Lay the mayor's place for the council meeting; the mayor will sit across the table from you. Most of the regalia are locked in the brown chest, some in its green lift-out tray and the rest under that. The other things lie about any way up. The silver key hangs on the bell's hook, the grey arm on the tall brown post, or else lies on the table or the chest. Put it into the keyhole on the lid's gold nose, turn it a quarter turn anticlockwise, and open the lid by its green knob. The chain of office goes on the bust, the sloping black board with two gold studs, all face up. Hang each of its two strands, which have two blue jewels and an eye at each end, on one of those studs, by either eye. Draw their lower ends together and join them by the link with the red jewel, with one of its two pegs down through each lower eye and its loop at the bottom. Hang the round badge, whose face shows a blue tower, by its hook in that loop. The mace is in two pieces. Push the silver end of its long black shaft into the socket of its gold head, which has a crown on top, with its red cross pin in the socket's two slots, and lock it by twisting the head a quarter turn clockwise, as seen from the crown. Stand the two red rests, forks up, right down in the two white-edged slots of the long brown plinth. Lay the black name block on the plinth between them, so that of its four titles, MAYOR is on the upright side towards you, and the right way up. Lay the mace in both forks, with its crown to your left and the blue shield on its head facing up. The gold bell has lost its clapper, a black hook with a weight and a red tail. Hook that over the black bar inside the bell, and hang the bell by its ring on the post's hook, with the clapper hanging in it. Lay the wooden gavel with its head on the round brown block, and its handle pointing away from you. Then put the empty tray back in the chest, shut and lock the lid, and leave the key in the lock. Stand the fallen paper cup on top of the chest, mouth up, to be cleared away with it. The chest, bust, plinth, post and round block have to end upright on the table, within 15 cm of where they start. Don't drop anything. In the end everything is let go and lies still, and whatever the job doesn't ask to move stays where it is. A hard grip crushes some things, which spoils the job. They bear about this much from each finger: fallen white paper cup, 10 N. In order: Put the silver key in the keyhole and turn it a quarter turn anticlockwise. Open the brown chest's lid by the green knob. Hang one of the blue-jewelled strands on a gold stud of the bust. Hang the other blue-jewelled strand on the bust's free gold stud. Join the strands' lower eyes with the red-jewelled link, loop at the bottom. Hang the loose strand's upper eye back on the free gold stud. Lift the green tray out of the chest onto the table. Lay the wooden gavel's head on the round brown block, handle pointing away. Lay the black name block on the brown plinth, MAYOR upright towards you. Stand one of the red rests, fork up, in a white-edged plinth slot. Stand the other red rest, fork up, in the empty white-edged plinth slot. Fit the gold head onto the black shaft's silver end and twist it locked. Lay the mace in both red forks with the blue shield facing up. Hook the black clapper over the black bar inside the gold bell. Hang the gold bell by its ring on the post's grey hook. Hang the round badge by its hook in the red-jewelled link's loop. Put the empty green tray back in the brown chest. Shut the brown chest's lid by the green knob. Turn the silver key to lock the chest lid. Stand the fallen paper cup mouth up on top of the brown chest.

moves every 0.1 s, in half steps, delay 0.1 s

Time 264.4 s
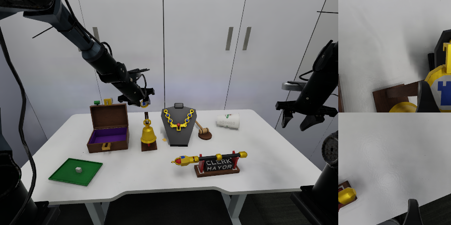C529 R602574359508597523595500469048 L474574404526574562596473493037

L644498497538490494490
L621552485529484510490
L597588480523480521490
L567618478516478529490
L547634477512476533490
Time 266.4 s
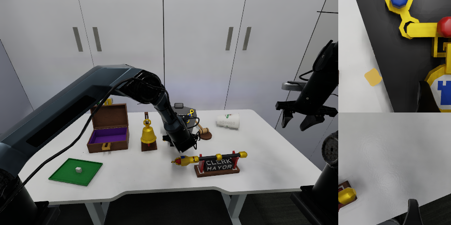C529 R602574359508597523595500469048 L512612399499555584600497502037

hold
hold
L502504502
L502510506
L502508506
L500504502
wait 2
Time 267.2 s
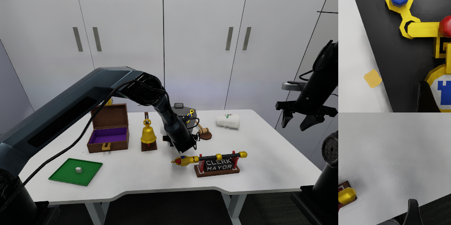C529 R602574359508597523595500469048 L512613400499555584600498502037

hold
L502504502
L502508506
L501512510
L501514510
L504514502
L506514494498504498490
L506510492
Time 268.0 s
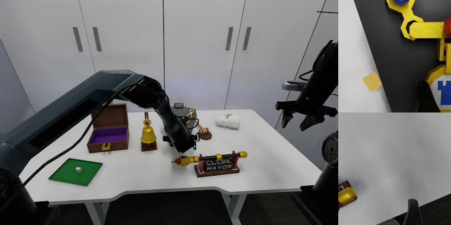C529 R602574359508597523595500469048 L511615401499554584600498503037

L506506492
L502508492
L500508492
L500510492
L500510492
L500508492
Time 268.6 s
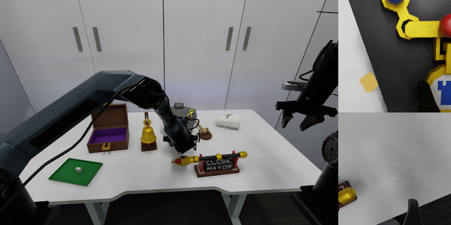C529 R602574359508597523595500469048 L512615401501554584600497501037

L500504494
L500502496
hold
L500502498498500500514
L500502498498500500511
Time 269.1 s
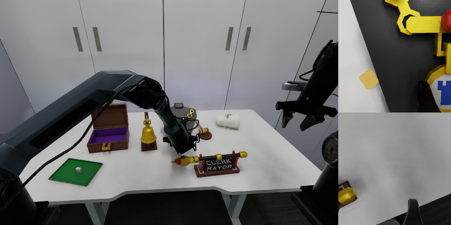C529 R602574359508597523595500469048 L512616401501554584600497501038

L500502498498500502509
hold
hold
L502496502
L502490492
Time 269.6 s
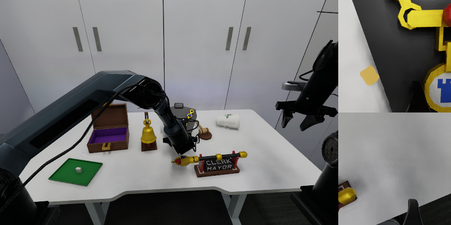C529 R602574359508597523595500469048 L512617400501556583600497501047

L501484482
L498464462502498498500
L495446448
L468408474501494484500
L442380506498490472500
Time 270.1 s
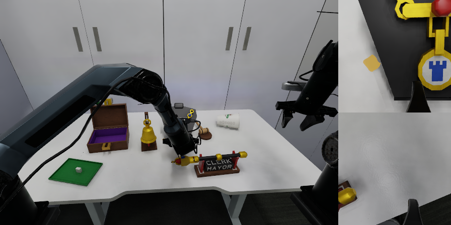C529 R602574359508597523595500469048 L512612393501557582600498500047

L420366529496488462500
L412366539496486460500
L402378530495486458500
L394388524493486455500
L383406513489484455494
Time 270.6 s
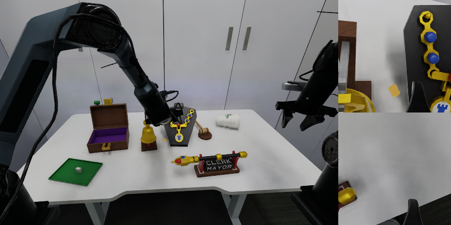C529 R602574359508597523595500469048 L495586397508559581595472511047

L373420506485480455494
L362446492480476459495
L357464479476472463500
L354488461472470466500
L355502449470468470500
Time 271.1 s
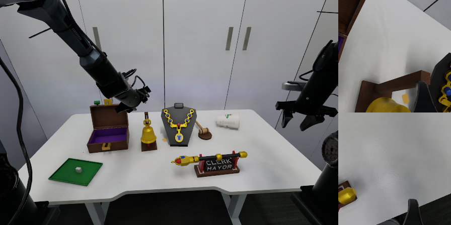C529 R602574359508597523595500469048 L470572398512564576581450530041

L362522436465464476500
L368536426463462480500
L379556421457460485500
L385570417453460487500
L397588416449462489500
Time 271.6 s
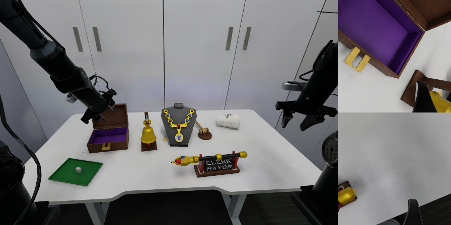C529 R602574359508597523595500469048 L442577384506580560560449562041

L405600416446460491500
L415616415440460490500
L419624415438462492500
L425626421440464494500
L428626428442466495500
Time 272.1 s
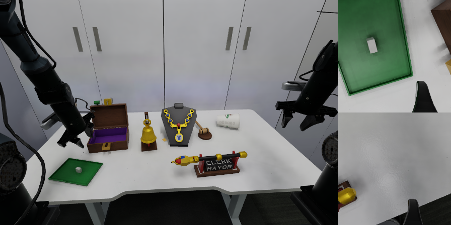C529 R602574359508597523595500469048 L420599366500598522533479592041

L451614447460476496500
L470600466476486499500
L485562483488494499500
L492530498
L494510506
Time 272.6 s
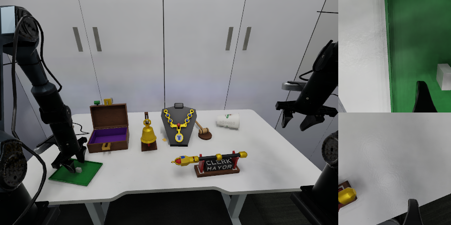C529 R602574359508597523595500469048 L413618356501600499520501598041

L494506504
L496506502
L496504502
L496504500
hold
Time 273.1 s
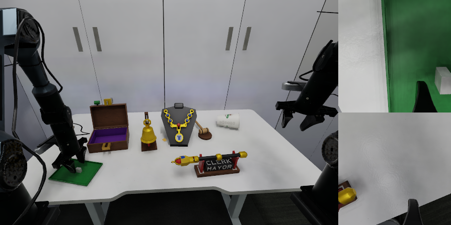C529 R602574359508597523595500469048 L413619357500600499520501598041

hold
hold
hold
L502510502500498500500
L504520504
L504528504
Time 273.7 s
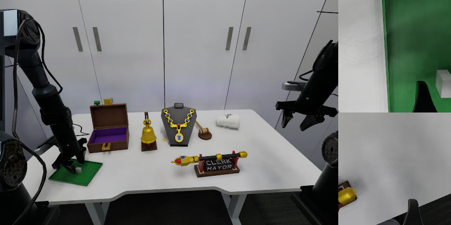C529 R602574359508597523595500469048 L413620357500600499519501598041

L504530502
L502520502
L502508502
L502502502502500500460
L502500502502500500460
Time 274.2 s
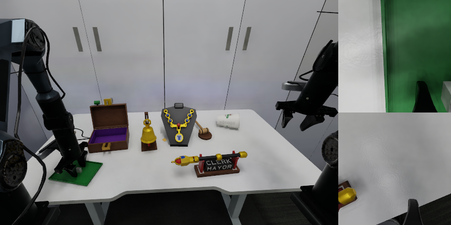C529 R602574359508597523595500469048 L413625357500600499518501598041

L502500500500500500475
L502500498500500500491
L502500498500500500491
L502500498498500500491
L504490498
L504480498
L504454502
